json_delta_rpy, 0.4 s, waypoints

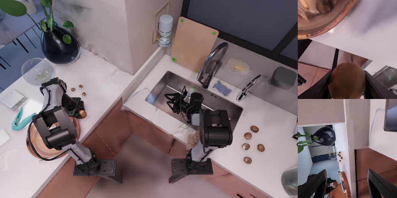R 355 -141 97, 61 73 -31, -22 -21 -95, 61. L 259 335 111, -5 -24 -97, 99 -16 -1, 44. Camera -135 -20 968, 49 -1 -87, -1 -100 1

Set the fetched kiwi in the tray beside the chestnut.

{"right": {"position": {"x": -16.0, "y": -81.9, "z": -28.7}, "rotation": {"roll": -7.3, "pitch": 14.2, "yaw": -4.3}}, "left": {"position": {"x": -73.1, "y": 67.3, "z": -22.2}, "rotation": {"roll": 6.3, "pitch": -1.1, "yaw": 5.2}, "grip": 0.34}}
